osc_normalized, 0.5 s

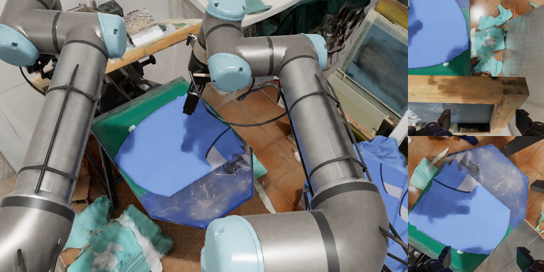R 442 -236 309, 18 19 -97, -71 70 0, 88. L 633 25 387, 26 3 -97, -11 99 0, 88. Camera -163 77 1081, 51 -29 -81, -50 -87 0

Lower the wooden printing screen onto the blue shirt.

[0.000, 0.000, 0.000, 0.000, 0.000, 0.000, -1.00, -0.273, -0.083, -0.559, 0.034, -0.181, -0.002, -1.00]
